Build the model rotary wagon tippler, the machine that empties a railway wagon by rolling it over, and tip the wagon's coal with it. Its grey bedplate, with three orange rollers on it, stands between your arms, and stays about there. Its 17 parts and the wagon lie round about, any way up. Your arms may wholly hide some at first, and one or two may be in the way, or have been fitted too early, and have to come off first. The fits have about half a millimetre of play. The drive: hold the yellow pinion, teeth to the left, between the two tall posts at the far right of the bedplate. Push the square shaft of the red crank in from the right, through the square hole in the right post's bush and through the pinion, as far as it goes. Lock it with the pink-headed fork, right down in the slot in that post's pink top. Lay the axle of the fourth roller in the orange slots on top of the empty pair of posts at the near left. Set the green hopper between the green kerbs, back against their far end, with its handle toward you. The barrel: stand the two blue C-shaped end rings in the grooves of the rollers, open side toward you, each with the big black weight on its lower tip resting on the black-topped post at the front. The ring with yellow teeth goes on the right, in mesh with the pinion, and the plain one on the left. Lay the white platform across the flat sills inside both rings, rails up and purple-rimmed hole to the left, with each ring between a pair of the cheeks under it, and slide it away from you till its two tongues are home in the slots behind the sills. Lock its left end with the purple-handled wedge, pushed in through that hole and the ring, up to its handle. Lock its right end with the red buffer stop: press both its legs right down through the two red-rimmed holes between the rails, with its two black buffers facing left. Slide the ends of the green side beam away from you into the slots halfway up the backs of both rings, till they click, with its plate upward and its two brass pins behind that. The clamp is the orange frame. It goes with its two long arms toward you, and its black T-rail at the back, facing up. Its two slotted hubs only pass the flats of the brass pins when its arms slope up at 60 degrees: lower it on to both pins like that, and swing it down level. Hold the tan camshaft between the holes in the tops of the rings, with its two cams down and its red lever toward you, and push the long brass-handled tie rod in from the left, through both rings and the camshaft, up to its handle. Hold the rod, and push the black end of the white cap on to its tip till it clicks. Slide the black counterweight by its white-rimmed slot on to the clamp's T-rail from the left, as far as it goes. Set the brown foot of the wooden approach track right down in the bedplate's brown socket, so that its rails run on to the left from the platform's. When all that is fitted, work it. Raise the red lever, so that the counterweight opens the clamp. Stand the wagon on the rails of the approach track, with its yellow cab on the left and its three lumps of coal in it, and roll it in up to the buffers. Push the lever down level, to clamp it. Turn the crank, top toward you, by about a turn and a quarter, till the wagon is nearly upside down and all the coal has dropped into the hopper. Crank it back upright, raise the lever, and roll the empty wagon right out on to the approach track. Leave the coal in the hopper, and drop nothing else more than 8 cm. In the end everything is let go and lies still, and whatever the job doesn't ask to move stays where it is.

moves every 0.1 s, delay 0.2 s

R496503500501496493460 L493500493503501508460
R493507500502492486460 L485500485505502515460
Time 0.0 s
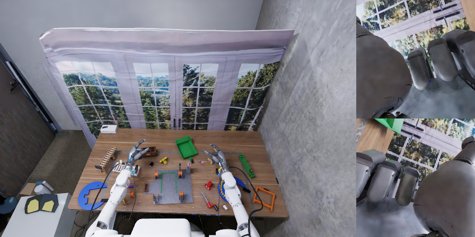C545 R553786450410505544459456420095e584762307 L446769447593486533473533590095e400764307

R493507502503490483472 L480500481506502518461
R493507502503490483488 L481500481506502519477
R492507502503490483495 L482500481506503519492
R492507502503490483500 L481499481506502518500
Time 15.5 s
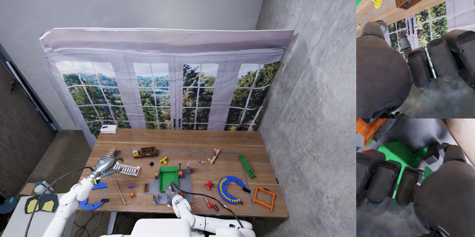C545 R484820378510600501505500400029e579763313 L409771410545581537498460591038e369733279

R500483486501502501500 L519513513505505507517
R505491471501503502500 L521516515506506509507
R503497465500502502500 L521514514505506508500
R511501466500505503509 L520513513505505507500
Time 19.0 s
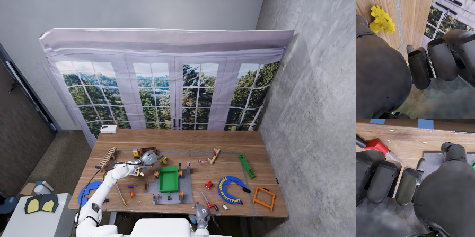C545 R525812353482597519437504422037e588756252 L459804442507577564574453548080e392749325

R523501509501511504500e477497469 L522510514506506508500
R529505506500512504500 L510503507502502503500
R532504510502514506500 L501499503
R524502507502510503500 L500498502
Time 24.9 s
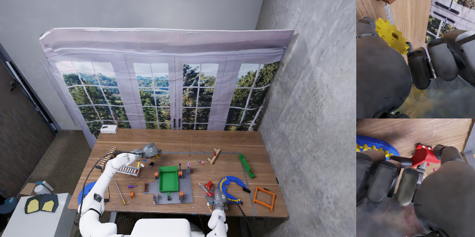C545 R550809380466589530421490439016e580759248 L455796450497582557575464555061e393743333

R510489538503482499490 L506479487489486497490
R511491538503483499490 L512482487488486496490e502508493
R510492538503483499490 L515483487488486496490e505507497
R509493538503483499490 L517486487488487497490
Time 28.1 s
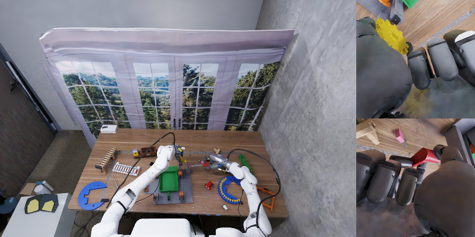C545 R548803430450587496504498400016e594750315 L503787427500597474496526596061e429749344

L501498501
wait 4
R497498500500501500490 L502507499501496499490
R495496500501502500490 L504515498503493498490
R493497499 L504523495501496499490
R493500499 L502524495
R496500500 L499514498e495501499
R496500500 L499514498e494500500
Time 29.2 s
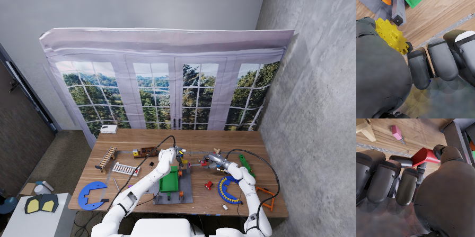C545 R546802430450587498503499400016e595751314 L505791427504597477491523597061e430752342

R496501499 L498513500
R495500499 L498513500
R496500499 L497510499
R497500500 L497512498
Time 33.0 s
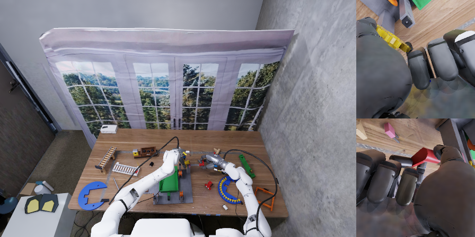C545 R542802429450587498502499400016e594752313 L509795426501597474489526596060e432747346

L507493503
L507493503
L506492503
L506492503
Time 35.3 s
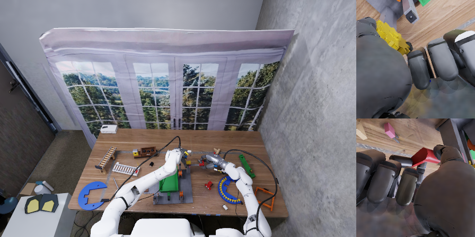C545 R542802429450587498502499400016e594752313 L511795426500597474489526596060e433744349

L511489502502502498490
L511489502502502498490
L511490502503502498490
L511489502503502498490
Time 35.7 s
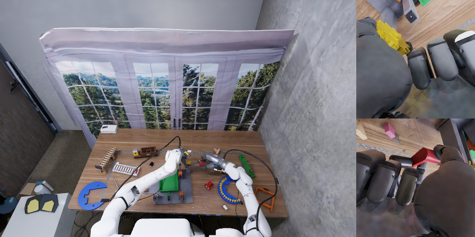C545 R542802429450587498502499400016e594752313 L511795426500597474489526596060e433744349

L511489502503502498490
L511489502503502498490
L511489502503502498490
L511489502503501498490
L505490501502502501490
L499491501501503504490
L495492501500503506490
L491495503500502506490
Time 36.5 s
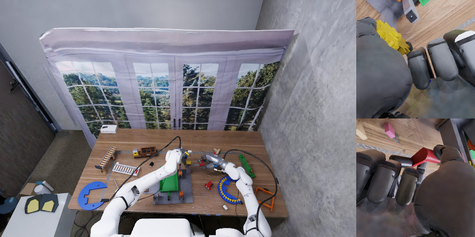C545 R542802429450587498502499400016e594752313 L511794426498597474489525596060e433743349

L491497504500501505490
L494497504e496488508
L495497504501500503490e495487508
L493496505502500504490
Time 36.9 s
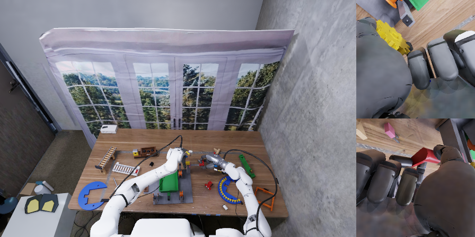C545 R542802429450587498502499400016e594752313 L509794425491596472490527596060e433740351

L494496503501500504490
L493498503501500504490
L496496504
L499496504e498493504
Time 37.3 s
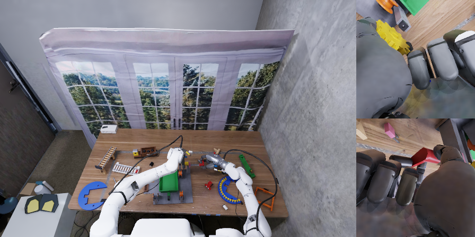C545 R542802429450587498502499400016e594752313 L506794425486595472489526596060e432737353

L499496504e498493504
L500495505
L501495503
L501495503
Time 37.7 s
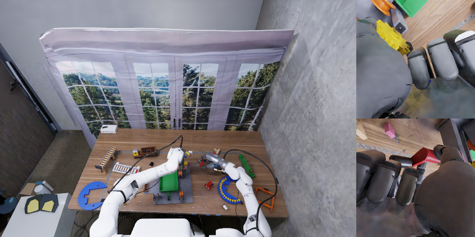C545 R542802429450587498502499400016e594752313 L505794426484595472488526596060e432735354

L501496503
L500497503
L500498502
hold
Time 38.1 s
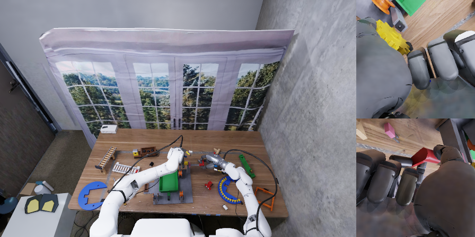C545 R542802429450587498502499400016e594752313 L505794426484595473489525596060e432735355

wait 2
L498500500
L495501500500500499490
L495502500
L496504498500500498490
L499506496e494498501
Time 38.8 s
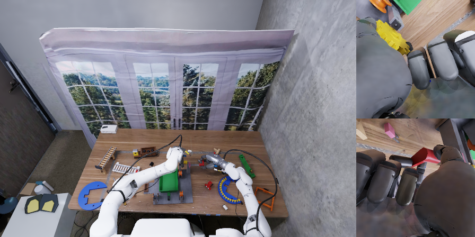C545 R542802429450587498502499400016e594752313 L504793427485595474488524596060e430735355

L500508497e496496502
L500508498
L500508498
L500508498
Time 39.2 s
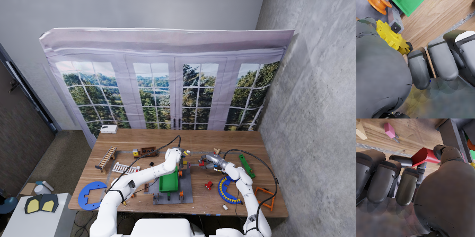C545 R542802429450587498502499400016e594752313 L504795427487596474489524596060e428735355

L501510497
L501508497
L500506496
L500504497
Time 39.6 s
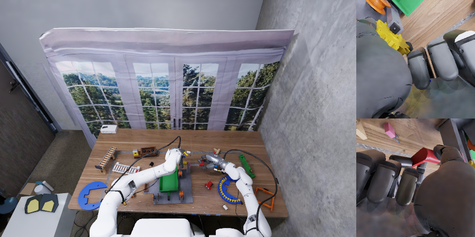C545 R542802429450587498502499400016e594752313 L504796427487596475489524596060e429735354

L500504497
L500504497
L500504497
L500503498
L500502499
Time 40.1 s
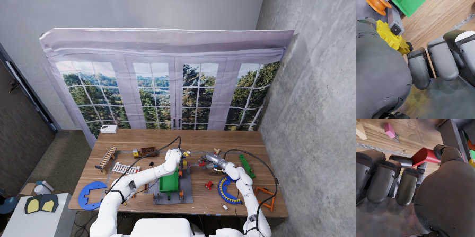C545 R542802429450587498502499400016e594752313 L504797427487596475489524596060e429735354

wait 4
L500502499
L500504499
L500506499
L500506500
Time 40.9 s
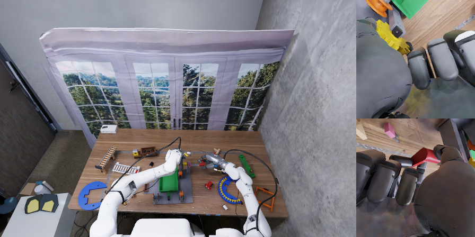C545 R542802429450587498502499400016e594752313 L504798426487596474489524596060e429736354

L500506499
L500506499499500501490
L500506499e502497502
L500506500
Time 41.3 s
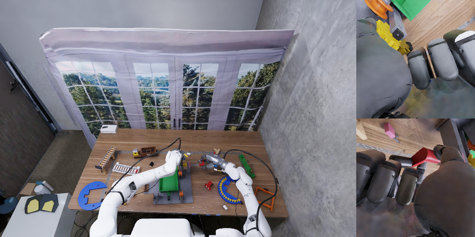C545 R542802429450587498502499400016e594752313 L504800426487596474489524596060e429737353

L500501502
L500499502
L500498501
L500498501
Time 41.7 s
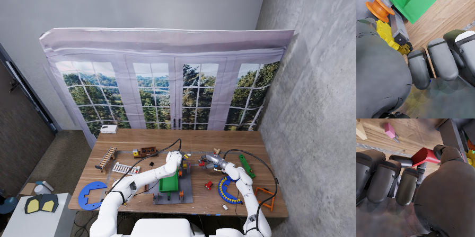C545 R542802429450587498502499400016e594752313 L504802426486595473489525596060e430737354

L501498501
L500498501
L500498501
L500498501
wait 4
R497500500500498500490
R494500499
R495500500500498501490
R495500499 L500500500495500499490
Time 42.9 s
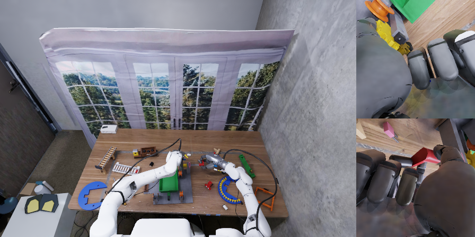C545 R541802429450587498504499400016e594752313 L504802426486595473489525596060e430736354

R495500499 L500500500491500499490
R493500498 L500499502502500500490
R493500498 L500500502515500501490
R493500498 L501503498503500500490
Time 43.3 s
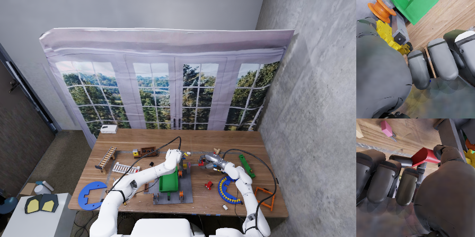C545 R540802430450586497504499400016e593752314 L504802426486594469489530595060e431735354

R492500498 L501502497487500499490
R494500498 L500498502497500500490
R495500498 L500499502513500500490
R496500498 L501501499507500500490
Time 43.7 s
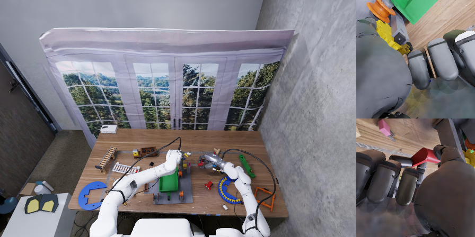C545 R539802430450587497504499400016e593753314 L504802426486594470489529595060e430736354

R496500498 L501501498495500499490
R497500498 L500499501495500500490
R497500498
R498500499
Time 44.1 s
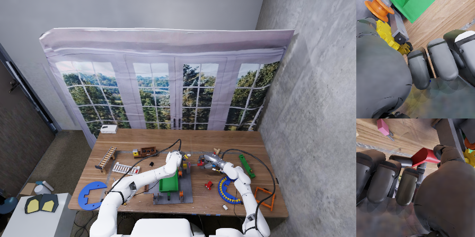C545 R538802429450586497504499400016e593753314 L504802426486596474489525596060e429737353

R498500499
R498500499
hold
R496500499
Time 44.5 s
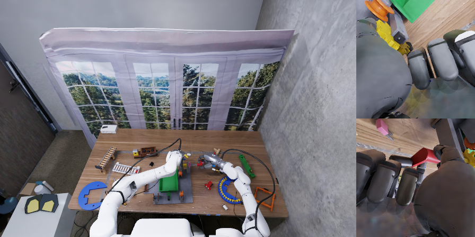C545 R538802429450586497505499400016e593753314 L504802426486595473489525596060e430736354

R493500499 L501500500
R495501499
R497501499 L501499500497500499490
R497501500 L501499500494500499490
R496501500 L501499500501500500490
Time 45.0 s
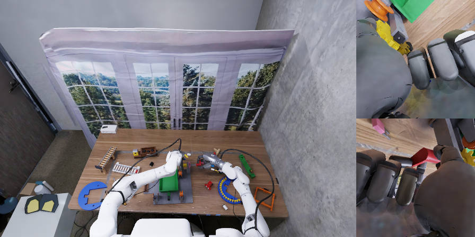C545 R536801429450586497505499400016e592753314 L504802426486595473489526596060e430736354

R495501499 L500499501510500500490
R495501499 L501500499503500499490
R495501499 L501499499491500499490
R497501500 L501498500497500500490
